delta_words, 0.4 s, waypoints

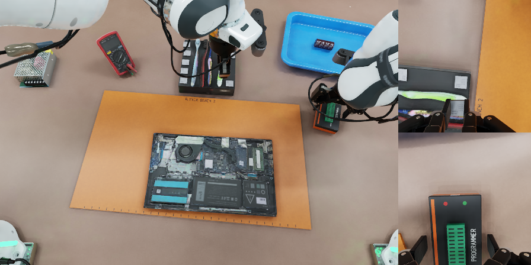R 404 692 403, 0 100 -1, 94 0 -33, 85. L 72 605 492, 8 100 4, 0 4 -100, 21. Camera 709, 0 90 43, 100 0 0

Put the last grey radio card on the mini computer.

R right 0 tipaway 0 close 1 L right 29 down 41 away 39 tipaway 1 cw 4 tipleft 1 close 21
